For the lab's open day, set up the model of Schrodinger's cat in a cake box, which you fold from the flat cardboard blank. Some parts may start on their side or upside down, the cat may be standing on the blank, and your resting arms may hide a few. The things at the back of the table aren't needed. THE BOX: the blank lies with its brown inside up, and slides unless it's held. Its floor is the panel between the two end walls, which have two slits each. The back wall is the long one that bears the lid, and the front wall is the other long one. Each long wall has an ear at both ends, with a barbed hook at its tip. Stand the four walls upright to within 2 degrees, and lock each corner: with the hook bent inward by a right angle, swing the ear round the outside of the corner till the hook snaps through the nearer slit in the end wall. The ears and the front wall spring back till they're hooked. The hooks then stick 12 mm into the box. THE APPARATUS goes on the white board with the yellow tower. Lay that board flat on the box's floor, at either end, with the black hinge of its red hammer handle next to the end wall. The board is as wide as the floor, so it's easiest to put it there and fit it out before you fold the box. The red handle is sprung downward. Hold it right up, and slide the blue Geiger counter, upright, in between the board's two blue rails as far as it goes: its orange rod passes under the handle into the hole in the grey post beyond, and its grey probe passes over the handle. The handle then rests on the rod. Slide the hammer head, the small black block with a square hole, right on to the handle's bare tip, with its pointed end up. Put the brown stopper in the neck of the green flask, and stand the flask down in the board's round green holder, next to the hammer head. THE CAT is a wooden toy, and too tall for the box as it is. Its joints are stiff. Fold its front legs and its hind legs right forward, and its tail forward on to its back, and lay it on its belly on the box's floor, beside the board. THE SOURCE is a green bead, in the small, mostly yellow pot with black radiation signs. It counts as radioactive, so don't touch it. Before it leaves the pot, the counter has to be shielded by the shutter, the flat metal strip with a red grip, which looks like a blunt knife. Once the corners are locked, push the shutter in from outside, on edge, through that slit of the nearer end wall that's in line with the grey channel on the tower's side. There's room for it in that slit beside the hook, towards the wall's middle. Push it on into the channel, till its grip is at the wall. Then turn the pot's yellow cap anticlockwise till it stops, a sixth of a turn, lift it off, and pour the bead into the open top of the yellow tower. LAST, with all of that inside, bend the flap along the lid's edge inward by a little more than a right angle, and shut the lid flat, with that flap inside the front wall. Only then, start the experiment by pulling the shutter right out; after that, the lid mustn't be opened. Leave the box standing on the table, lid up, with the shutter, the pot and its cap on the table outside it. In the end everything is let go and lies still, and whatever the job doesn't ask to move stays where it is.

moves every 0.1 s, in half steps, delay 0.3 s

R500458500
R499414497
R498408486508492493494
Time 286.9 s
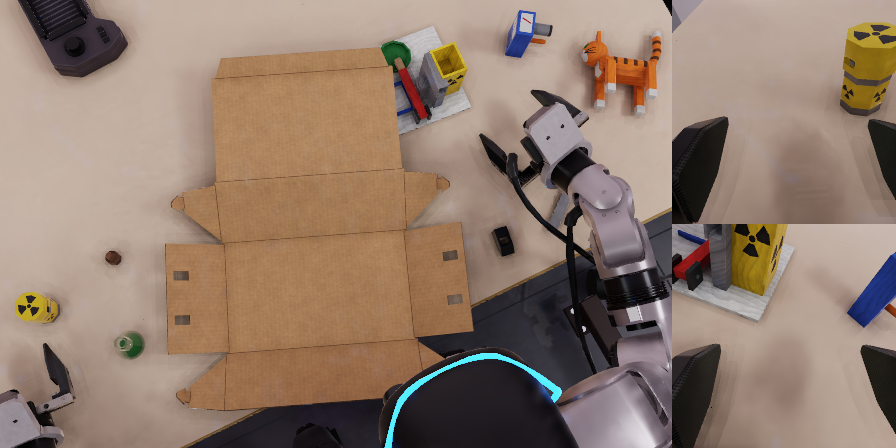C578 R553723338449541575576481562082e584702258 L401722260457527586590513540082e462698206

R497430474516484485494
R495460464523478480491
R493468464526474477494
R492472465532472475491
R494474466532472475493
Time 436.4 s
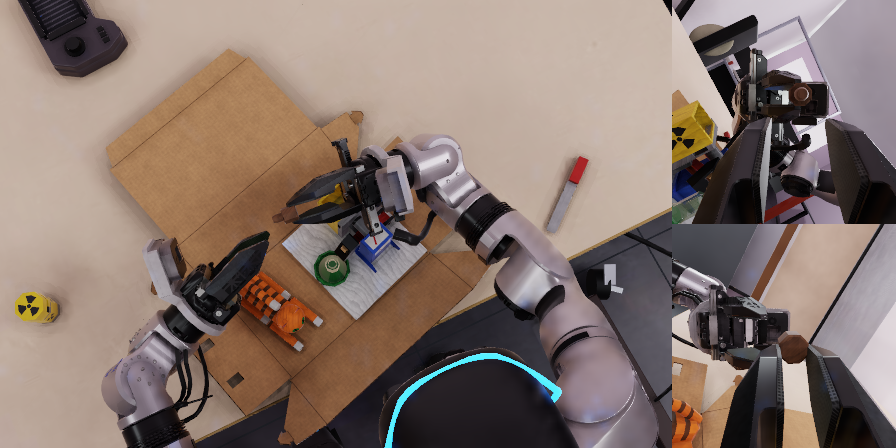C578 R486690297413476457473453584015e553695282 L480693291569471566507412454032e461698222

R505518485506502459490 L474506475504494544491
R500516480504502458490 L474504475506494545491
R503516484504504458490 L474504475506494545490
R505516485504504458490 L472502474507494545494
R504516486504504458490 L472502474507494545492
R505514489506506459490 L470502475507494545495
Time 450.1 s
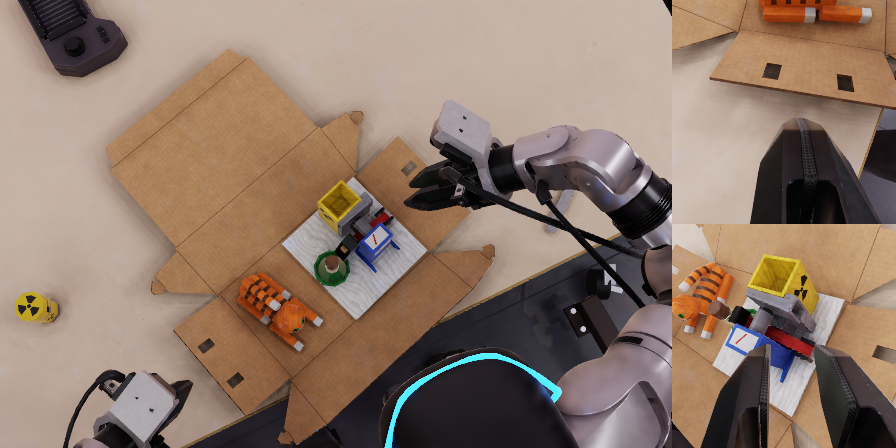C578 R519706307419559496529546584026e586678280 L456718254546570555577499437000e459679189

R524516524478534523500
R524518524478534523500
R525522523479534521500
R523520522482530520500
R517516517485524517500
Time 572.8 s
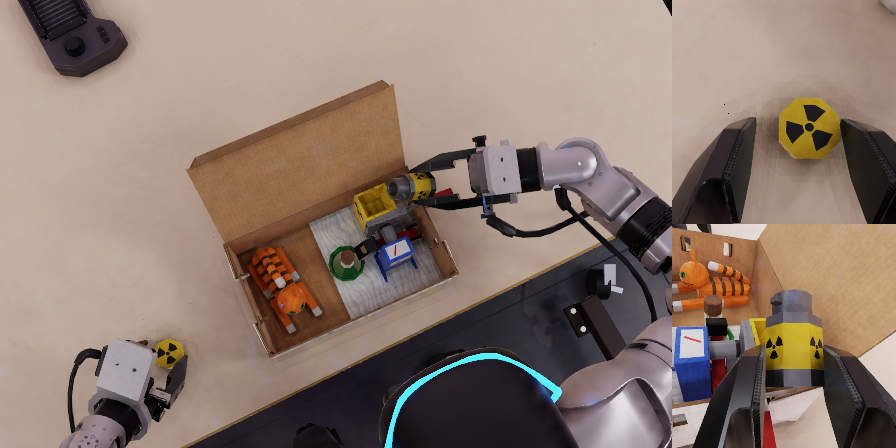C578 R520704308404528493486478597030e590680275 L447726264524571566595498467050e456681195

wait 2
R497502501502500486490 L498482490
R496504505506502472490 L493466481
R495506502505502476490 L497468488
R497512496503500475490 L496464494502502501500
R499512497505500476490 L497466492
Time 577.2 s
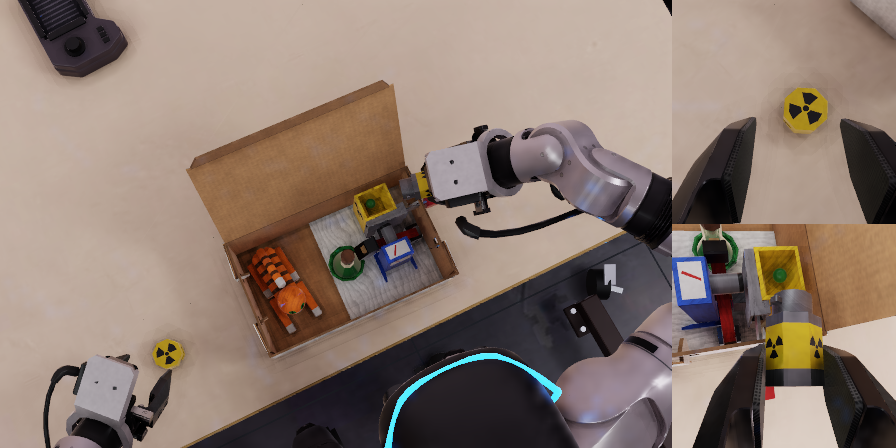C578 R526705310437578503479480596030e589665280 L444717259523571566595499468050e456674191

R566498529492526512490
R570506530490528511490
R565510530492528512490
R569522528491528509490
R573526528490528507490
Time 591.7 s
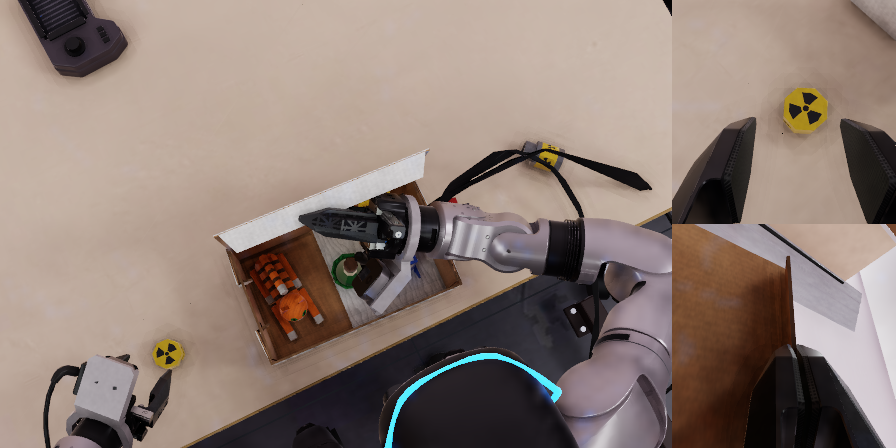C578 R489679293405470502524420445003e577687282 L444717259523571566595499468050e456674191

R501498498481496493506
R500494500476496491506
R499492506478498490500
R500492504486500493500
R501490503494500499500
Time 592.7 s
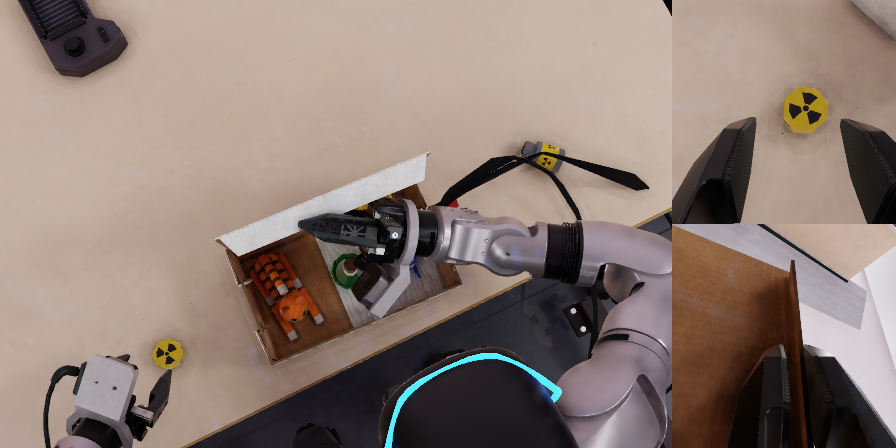C578 R488680293404473503522416451012e577688282 L444717259523571566595499468050e456674191

R503494499
hold
hold
hold
hold
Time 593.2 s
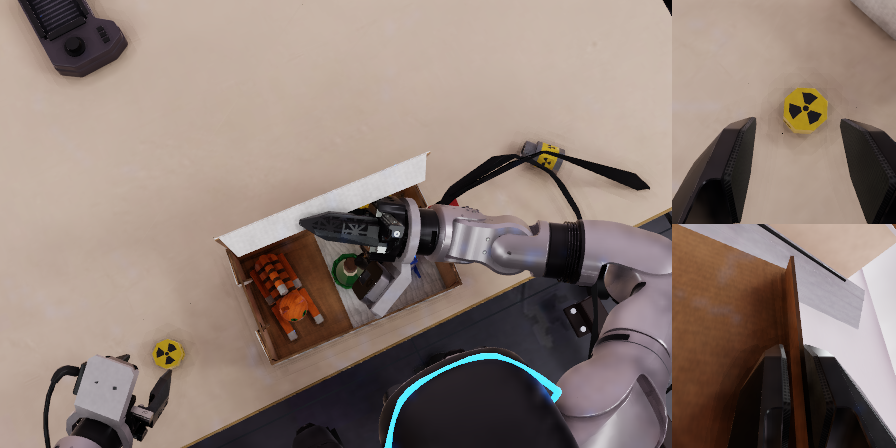C578 R489679293404472503523416450012e577687282 L444717259523571566595499468050e456674191

hold
R507508486 L500482524504502497493
R514516471 L500462548505504494493
R519520460 L503454561507502490500
R510514469 L504476533501500489500
R524510491495500497500 L507480532501502489491
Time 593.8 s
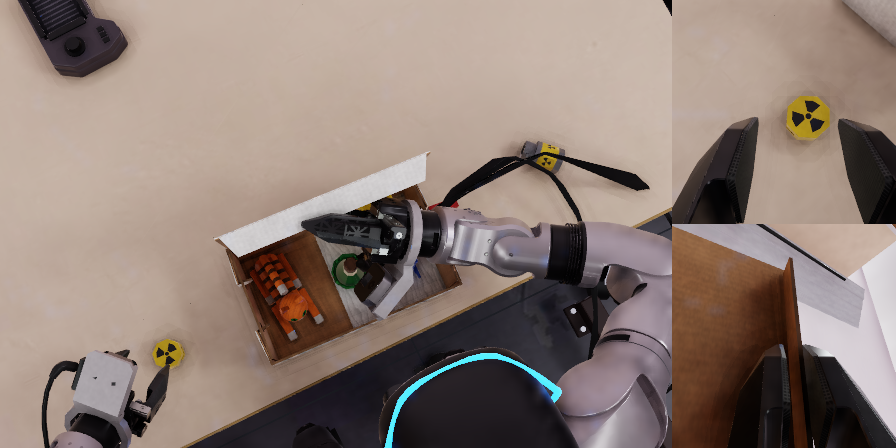C578 R490680292404471503523416451012e578687281 L444715262524570568594500467045e456674192

R540514508486502498500 L507468545503504488491
R553514514478502501500 L510456560506504487500
R556508517474502503500 L513464557501506487490
R561506524471504504500 L518468555501508487490
R564506528471504504500 L520470556501510487495
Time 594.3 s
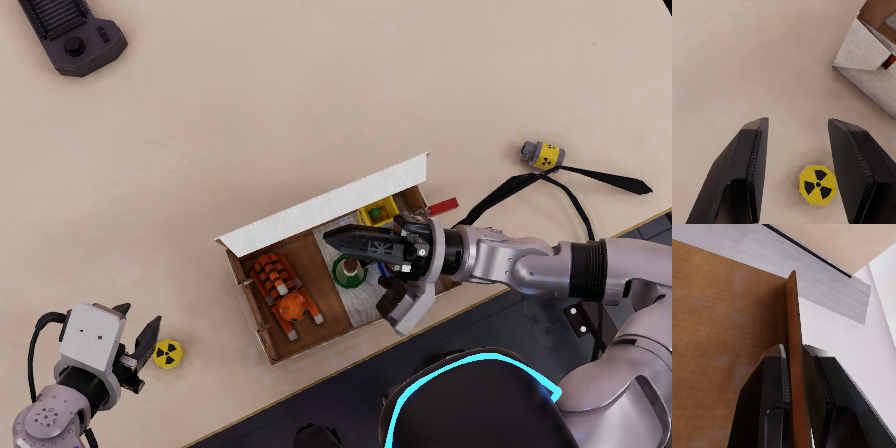C578 R497683289404473506521413455012e584686277 L445705275530563571593497463035e451673202

R565506530471504506500 L526472554499510488489
R566510533470504504500 L527470555500512491490
R565512535468506503500 L530470554499514493494
R567512536468506503500 L536468550500516496491
R567512536470506504500 L542466548501518498492
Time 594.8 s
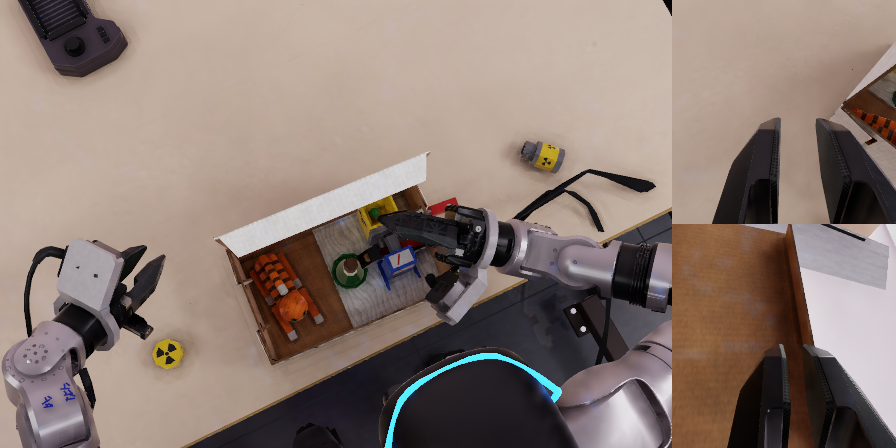C578 R511685295405473515522406472012e592678273 L450694289541556572589491455019e448673216

R569514537470506504500 L545466545501518498500
R569516537468506503500 L554466541501520503495
R571516537469508501500 L560468532499522506495
R573518536467508500500 L566468529500524509500
R575520537467508500500 L571478513501524512500
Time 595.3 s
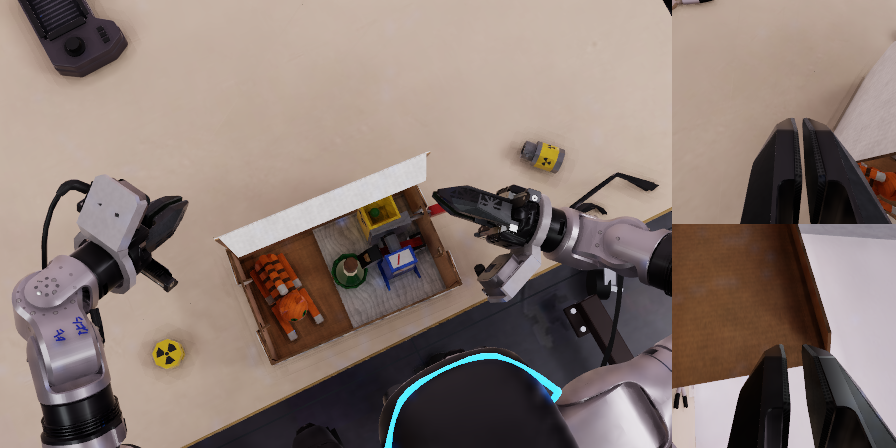C578 R525687303406475525523403492012e596670271 L460685301553553567582490443003e449671230

R575520537467508500500 L576488498501522516500
R571520533470506499500 L575492491502520519500
R551516524478506499500 L558490494503516512500
R543514520481506498500 L532492497502510505500
R540514519483506499500 L515492500
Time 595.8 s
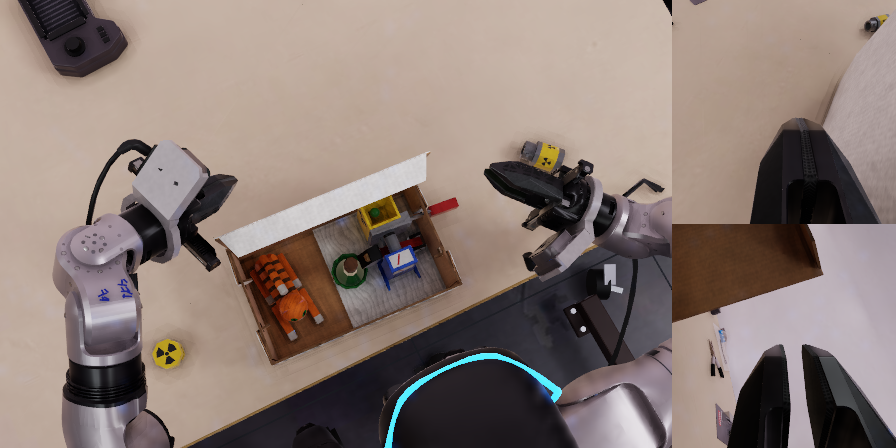C578 R540689310408480533526404513012e596667270 L474681304559557557572495430000e451669237

R540514519483506499500 L510492502
R534514516485504500500 L509490504
R530514512487504500500 L509490504
R524514509489504499500 L507490503
R523514507490502498500 L504494502
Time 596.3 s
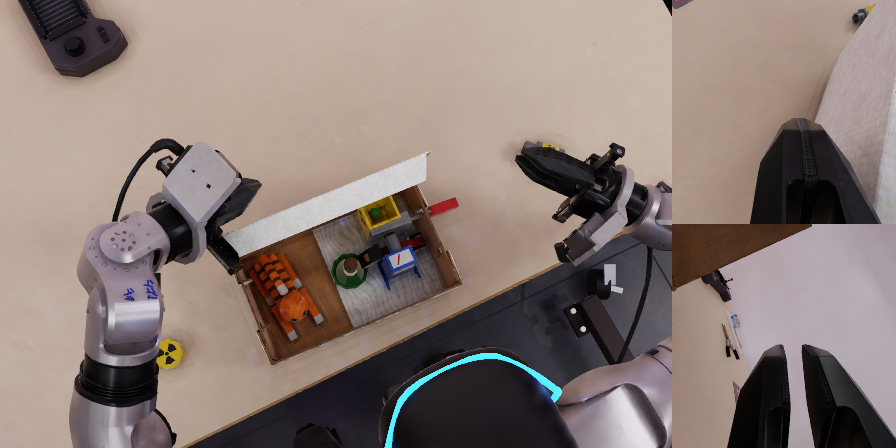C578 R548691314409484537526406524012e596667271 L479681303560559554569497427000e452668238

R521514507490502498500 L504496502
R521514507490502498500
R519514507491504496500
R514514502494502495500
R509514500495502496500
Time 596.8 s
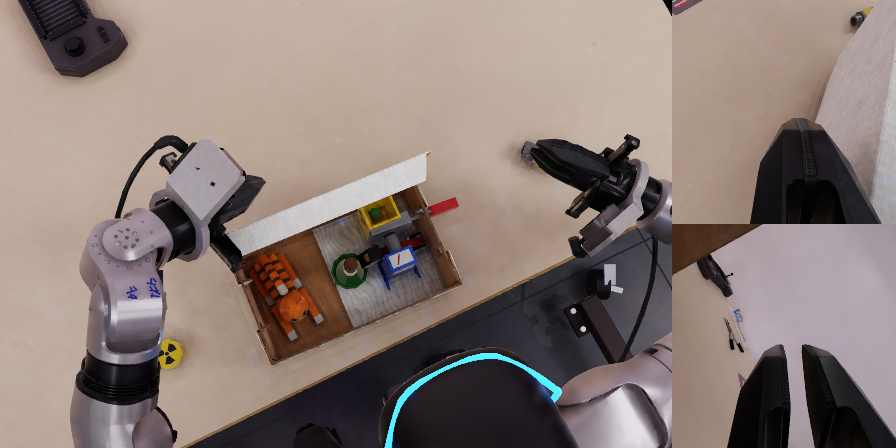C578 R552691316409485539528408529012e596669271 L480680303560559554568498426000e452668239

R508512502
R506510501
R506510501
R506510501
R504510500
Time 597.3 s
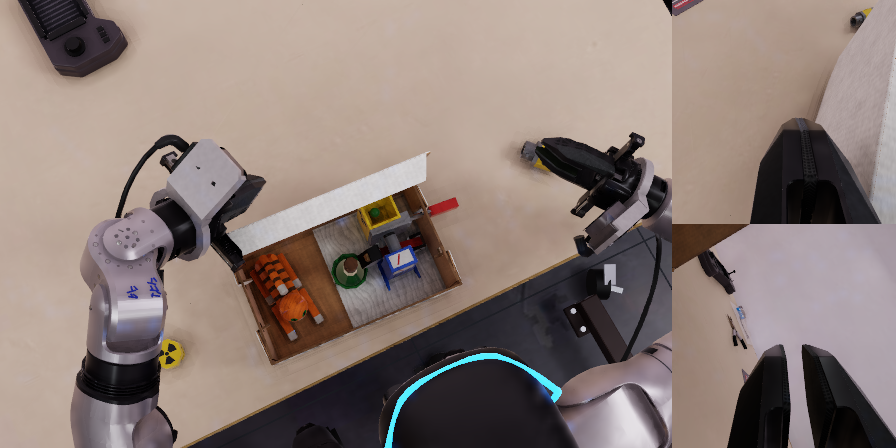C578 R553691317409486540528409531012e595670272 L480680303560559554568498426000e452668239

R503506499
R501504498
hold
hold
hold
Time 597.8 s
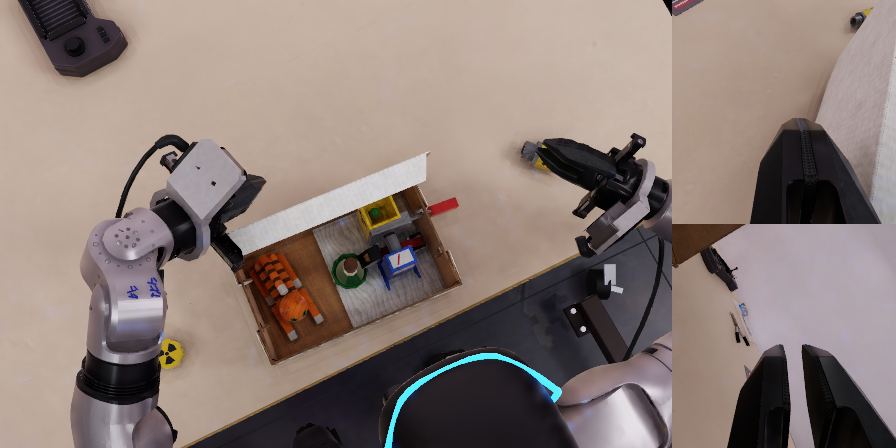C578 R554693317409487540527409531012e595670272 L480680303560559554568498426000e452668238

L511502472
L522502444
L522498448501500503500
L527500446
L529510438
L523512447
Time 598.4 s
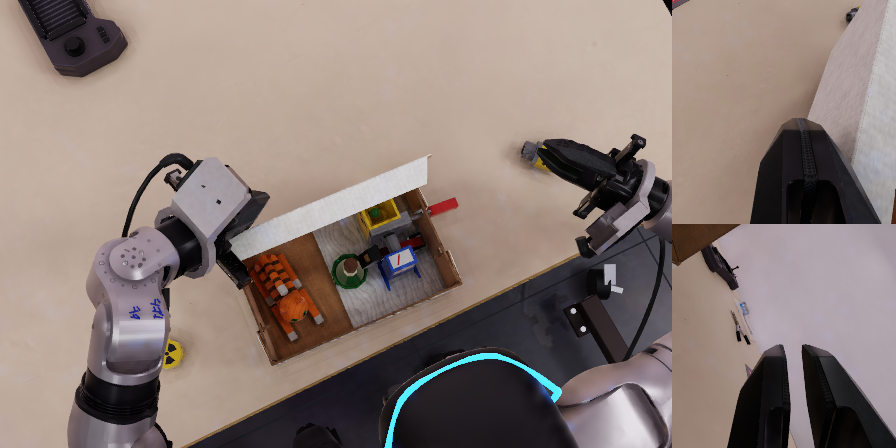C578 R554693317410488541527409531012e595670272 L481681298559559555569499427000e451669235

L523518447
L523528442
L518526451
L518530453
L518542451
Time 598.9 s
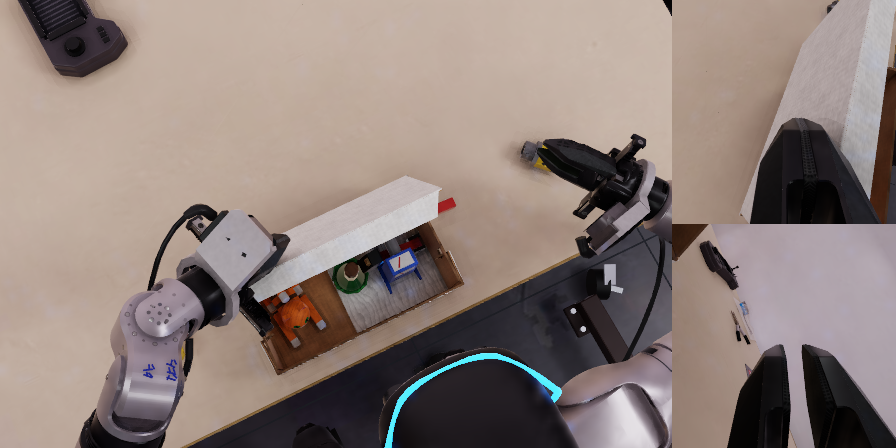C578 R554693317410488541527409531012e595670272 L487683287559559555569500427000e449674228

L515536458
L516540466e505516452
L515556463e510520441
L514550469
L509536480
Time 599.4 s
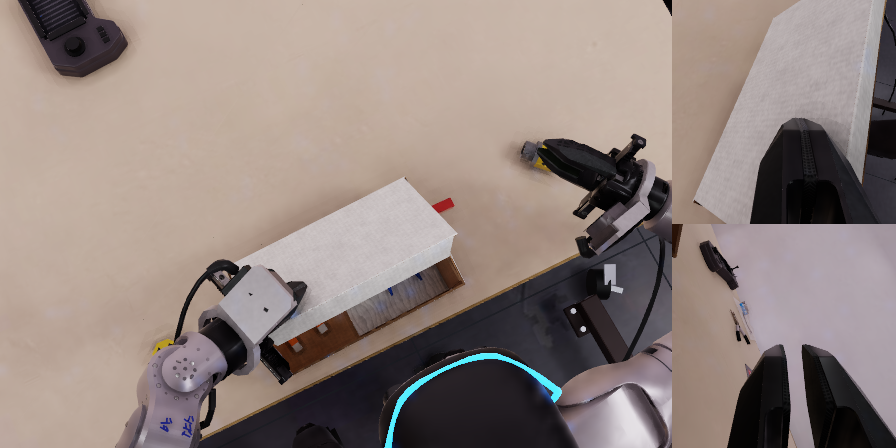C578 R554693317410488541527409531012e595670272 L490690278558559556569500428000e450680218

L508538484
L507548481
L504548482
L502546486
L501542489
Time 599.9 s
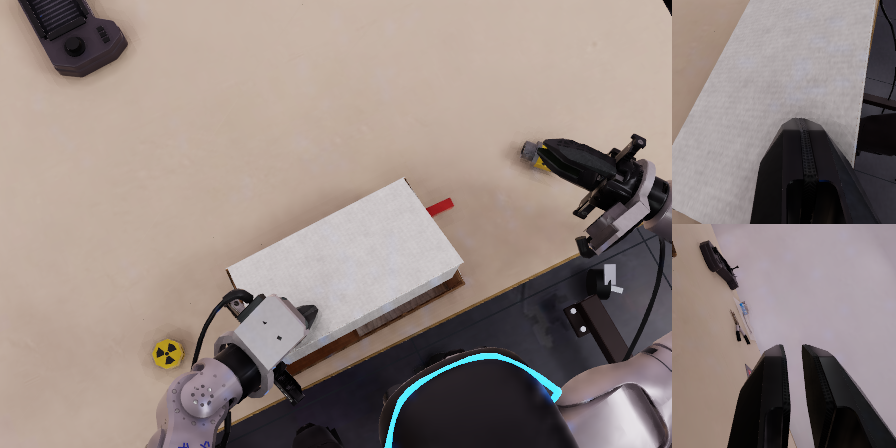C578 R554693317410488541527409531012e595670272 L493699273559558556569500427000e452684210

L500538491e501494483
L500528491494500499500e500488487
L501528489492500498500
L501528489492498498500
L501532489493500501500
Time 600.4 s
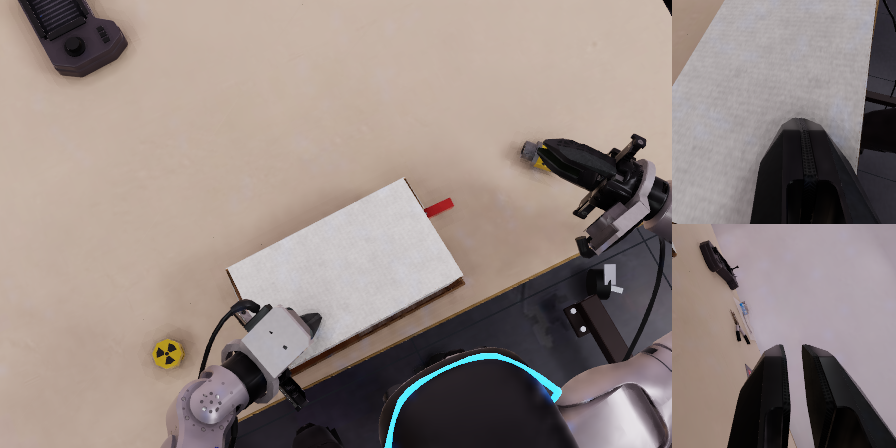C578 R554693317410488541527409531012e595670272 L494705272560557556568502426000e454686205

L501532489493500501500
L498530490493500501500
L498524490494498499500
L498520490493498501500
L498518490493498501500
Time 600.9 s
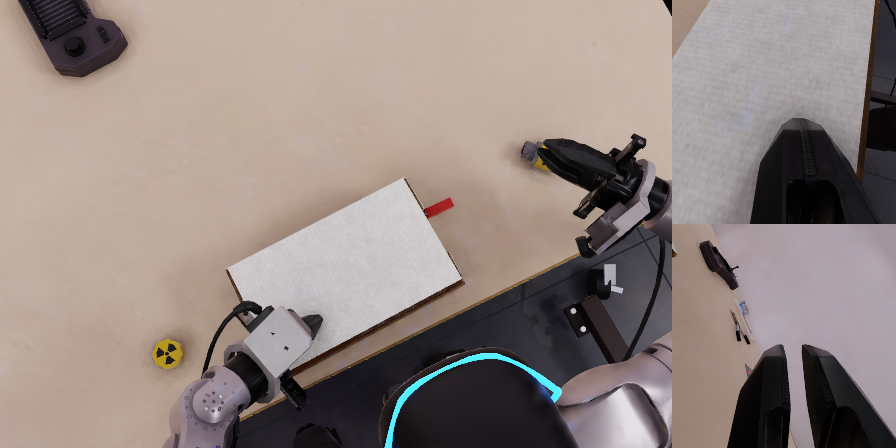C578 R554693317410488541527409531012e595670272 L494708271560557556568501426000e454686204

L498516490493498501500
L499516488493498501500
L499516488493498501500
L500512491493500501500
L502510492
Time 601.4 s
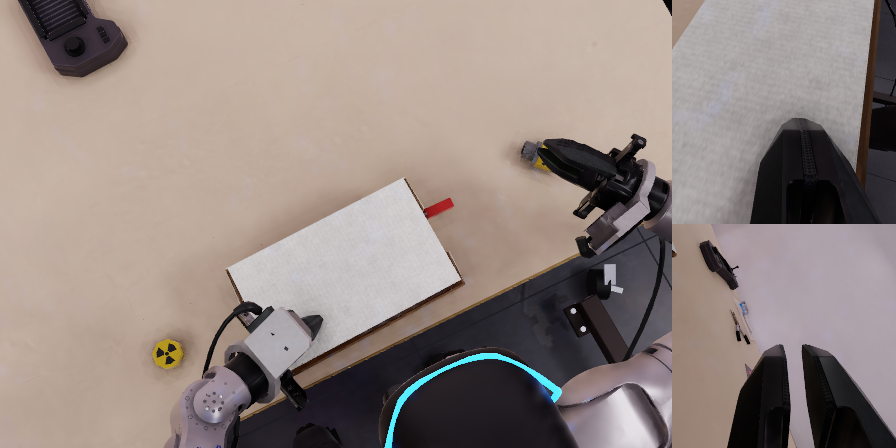C578 R554693317410488541527409531012e595670272 L494709271560557556568501427000e455686204

L502510492
L500510491
L500510491
R495510487484500497500 L500510491
R489518471470500493500 L499510493
